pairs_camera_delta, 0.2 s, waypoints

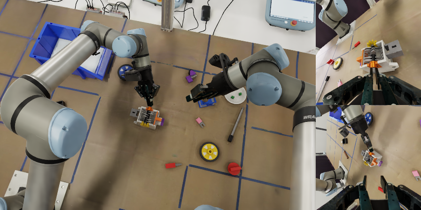R 129 -23 766, -66 36 66, 72 5 69, 38. L -36 -8 939, 18 93 32, -81 -5 59, 9. Camera 972, 0 -31 -95

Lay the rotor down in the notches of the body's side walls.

R: position x=+1 y=+1 z=+0 rotation rx=-0.5 ry=+0.5 rz=-0.2 grip=+1 | L: position x=+0 y=+1 z=+3 grip=-9
